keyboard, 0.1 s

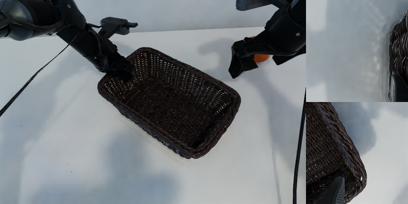R 195 326 275, -15 98 13, 93 9 36, 100. L -91 435 340, 42 91 5, 76 -32 -56, 13. Camera 506, -3 86 51, 100 3 0

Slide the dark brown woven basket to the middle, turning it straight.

L> a5 s2 q4 x13
